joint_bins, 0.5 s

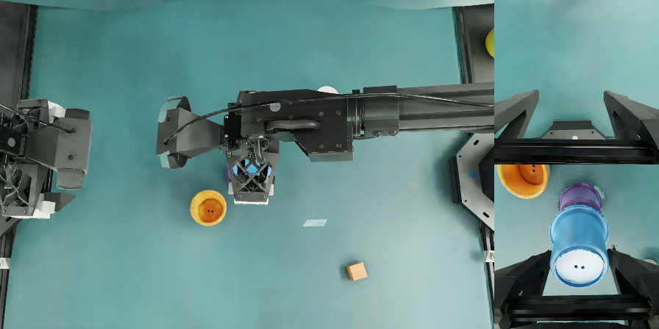R joints -2 22 -9 0 74 2, 13 -8 145, 0 0 -100, 100 -5 0, 55. L joints 0 -37 50 -1 58 3, -7 255 168, -1 -25 -97, -100 3 0, 65. Camera -133 4 790, 21 -1 -98, -1 -100 0

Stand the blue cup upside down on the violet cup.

127 127 127 128 126 127 167 128 128 128 128 128 128 255
